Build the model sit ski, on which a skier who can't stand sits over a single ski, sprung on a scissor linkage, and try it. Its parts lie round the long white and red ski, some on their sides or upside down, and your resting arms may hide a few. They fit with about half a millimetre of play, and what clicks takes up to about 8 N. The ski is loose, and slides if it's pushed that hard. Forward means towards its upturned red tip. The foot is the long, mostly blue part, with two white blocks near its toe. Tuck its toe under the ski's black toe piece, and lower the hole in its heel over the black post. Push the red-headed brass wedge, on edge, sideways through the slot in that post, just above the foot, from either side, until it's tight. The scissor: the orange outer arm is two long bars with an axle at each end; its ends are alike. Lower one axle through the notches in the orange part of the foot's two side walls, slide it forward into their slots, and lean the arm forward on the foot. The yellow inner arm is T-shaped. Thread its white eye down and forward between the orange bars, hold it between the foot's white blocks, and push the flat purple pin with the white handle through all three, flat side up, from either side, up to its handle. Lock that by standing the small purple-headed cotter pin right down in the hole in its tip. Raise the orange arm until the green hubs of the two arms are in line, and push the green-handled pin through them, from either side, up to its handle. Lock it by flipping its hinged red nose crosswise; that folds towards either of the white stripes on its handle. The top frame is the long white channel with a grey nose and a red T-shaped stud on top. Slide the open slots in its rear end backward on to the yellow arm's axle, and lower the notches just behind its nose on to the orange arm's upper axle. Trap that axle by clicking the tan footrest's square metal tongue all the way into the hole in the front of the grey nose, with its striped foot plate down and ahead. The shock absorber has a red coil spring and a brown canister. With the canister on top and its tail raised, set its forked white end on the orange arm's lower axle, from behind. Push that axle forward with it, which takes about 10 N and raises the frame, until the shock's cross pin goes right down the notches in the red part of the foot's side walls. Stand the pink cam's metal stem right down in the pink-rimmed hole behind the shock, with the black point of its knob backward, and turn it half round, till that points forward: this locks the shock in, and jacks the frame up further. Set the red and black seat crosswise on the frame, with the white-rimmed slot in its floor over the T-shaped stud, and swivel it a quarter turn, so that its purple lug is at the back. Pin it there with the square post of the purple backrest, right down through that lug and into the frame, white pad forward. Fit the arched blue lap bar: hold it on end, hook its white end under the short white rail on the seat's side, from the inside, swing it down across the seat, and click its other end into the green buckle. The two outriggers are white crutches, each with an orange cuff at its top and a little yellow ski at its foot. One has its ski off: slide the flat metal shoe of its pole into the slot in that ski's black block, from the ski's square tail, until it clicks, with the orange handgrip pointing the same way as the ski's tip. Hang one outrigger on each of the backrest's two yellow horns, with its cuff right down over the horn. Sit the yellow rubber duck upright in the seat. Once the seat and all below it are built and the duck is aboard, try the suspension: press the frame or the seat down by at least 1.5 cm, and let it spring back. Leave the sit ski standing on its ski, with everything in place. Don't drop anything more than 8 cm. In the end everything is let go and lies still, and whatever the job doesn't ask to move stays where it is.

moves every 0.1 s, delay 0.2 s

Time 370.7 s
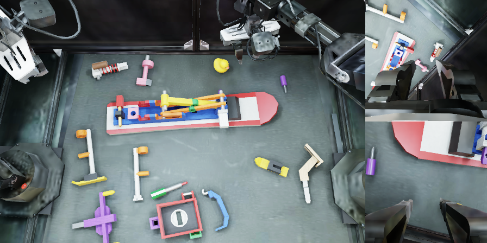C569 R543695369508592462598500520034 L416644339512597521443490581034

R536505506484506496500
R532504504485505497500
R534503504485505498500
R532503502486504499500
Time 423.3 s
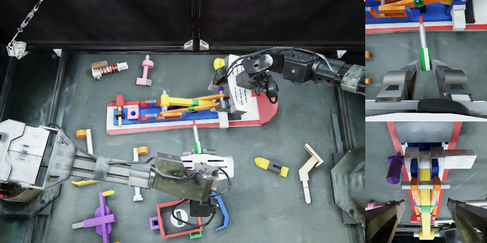C569 R513690337448586496495502600054 L503694303499587550600499503019

R501496501 L501494511
R501496501 L500495510
R501495501 L499495508
R501496500 L499495507
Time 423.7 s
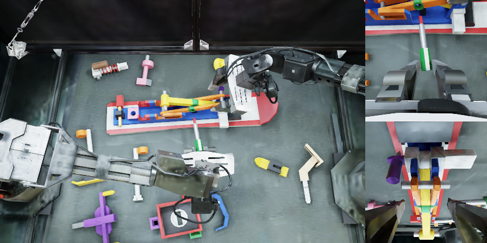C569 R513690337448586496495502600054 L504694305499587550600498504019

R501496500 L499494506
R501496501 L498495506
R501496501 L498494506
R501495501 L498494506
R501495501 L498494506
R501495501 L498494506
R501496501 L498494505
R501495501 L499495503
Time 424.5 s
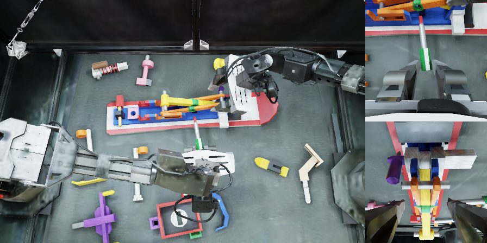C569 R513690337448586496495502600054 L504694306499587550600498504019

R501496500 L500494502
R501496500 L500494501
R501495501 L500494501
R500495500 L500494501
R500495500 L500494501
R500495500 L500495500
R500495501 L500494500
R500495501 L500494500
R500495501 L500495500
R500496501 L500495500
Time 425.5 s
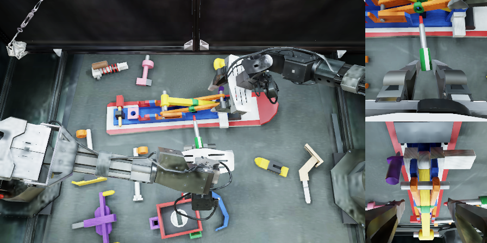C569 R513690337448586496495502600054 L504694306499587550600498505019

R501497501 L501497500
R501497501 L501497500
R501497500 L500497500
R501497501 L500497501
R501497502 L500497500
R501498501 L501496500
R501498501 L500497501
R501497501 L500497500
R501497501 L500497500
R501498501 L500497500
R501498501 L500497500
R501498501 L500497500
R501498501
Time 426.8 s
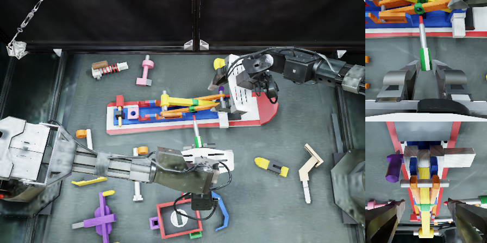C569 R513689337448585496495502600054 L503694306499587550600498505019

R501498501
R501498501
hold
R501498501
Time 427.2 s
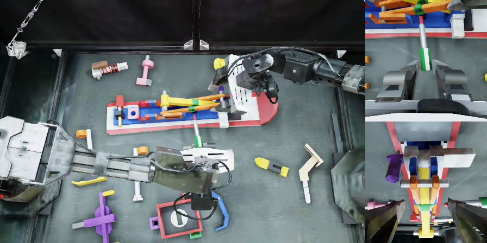C569 R513689337448585496495502600054 L504693306500587550600498505019

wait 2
R497504501
R494510501
R493514500
R494513498
R494511497
R494511497
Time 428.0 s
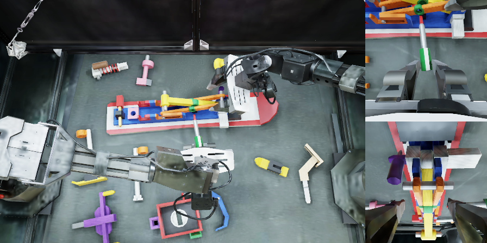C569 R512691338447585497496501600054 L504693306500587550600498505019

R493511498
R493510497
R492509498
R492509498
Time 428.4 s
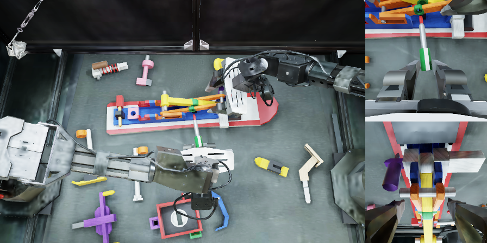C569 R511694337448585497496501600054 L504693306500587550600498505019

R493506499
R494503499
R495501499
R495501499
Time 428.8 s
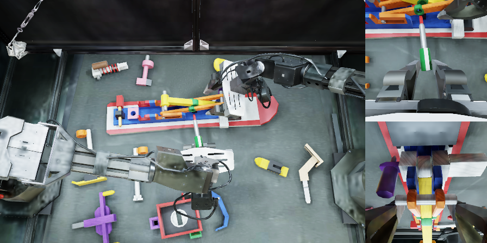C569 R510696337448585497496502600054 L504693306500587550600498505019

R495501499
R496501500
R496502499
R496501499
R496502499
R496501499
R496501499
R496500500
R498500500
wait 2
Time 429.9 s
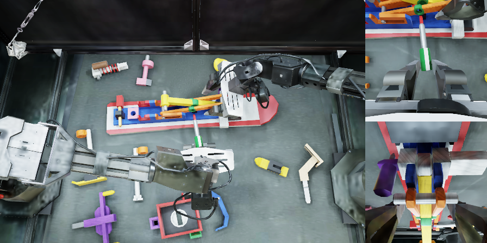C569 R509696337448585497496501600054 L504693306500587550600498505019

R500500501500500500460
R500500501500500500460
R500501500500500499460
R500501500500501499469
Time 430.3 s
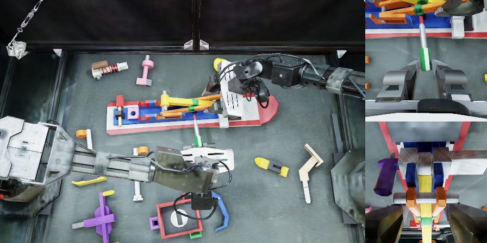C569 R509696337448585497496501600033 L504693306500587550600498505019

R500500500500501500469
R500501500500500500469
hold
hold
